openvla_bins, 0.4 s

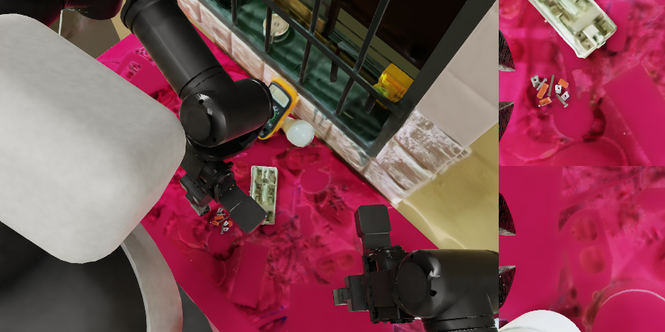R 197 250 825, 0 34 94, 100 -5 2, 29. L -73 74 893, 0 36 93, -73 64 -24, 28. Camera 939, 0 -35 -94

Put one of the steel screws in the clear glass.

128 128 128 128 128 128 76 133 132 131 128 109 77 78
